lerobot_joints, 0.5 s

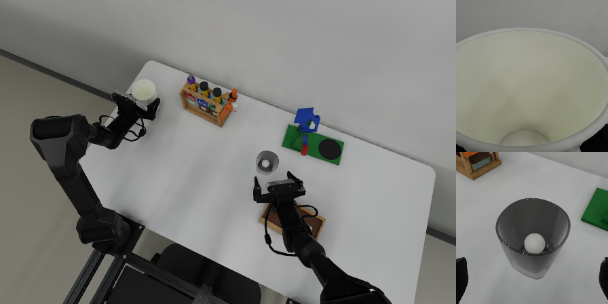R joints 35 105 -35 1 -34 -1, 345 -67 92, 70 48 -52, 56 -83 0, 100. L joints 32 124 -46 36 -61 -10, 443 460 66, 96 1 -29, 1 -100 0, 73. Camera 109 -19 869, 31 14 -94, 42 -91 0
{"right_j1.pos": 34.7, "right_j2.pos": 105.0, "right_j3.pos": -34.5, "right_j4.pos": 1.1, "right_j5.pos": -34.0, "right_j6.pos": -1.4, "right_grip.pos": 100, "left_j1.pos": 32.4, "left_j2.pos": 124.4, "left_j3.pos": -45.8, "left_j4.pos": 36.1, "left_j5.pos": -61.4, "left_j6.pos": -9.8, "left_grip.pos": 73}

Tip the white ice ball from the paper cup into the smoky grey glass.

{"right_j1.pos": 34.8, "right_j2.pos": 109.7, "right_j3.pos": -39.1, "right_j4.pos": 1.4, "right_j5.pos": -34.3, "right_j6.pos": -1.2, "right_grip.pos": 100, "left_j1.pos": 32.2, "left_j2.pos": 124.2, "left_j3.pos": -45.8, "left_j4.pos": 36.0, "left_j5.pos": -60.7, "left_j6.pos": -9.8, "left_grip.pos": 100}
